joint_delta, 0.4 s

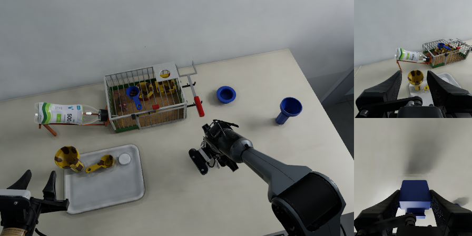R joints 20 105 -61 -17 49 -78, 329 -239 75, 15 -19 -97, 94 33 8, 60. L joints -9 53 -23 -1 -5 9, 298 251 254, 93 -15 -32, -21 -97 -15, 53. Camera 68 -40 864, 46 -10 -88, -21 -98 0

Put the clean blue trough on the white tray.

R526478469561517630485 L331506589278316768517
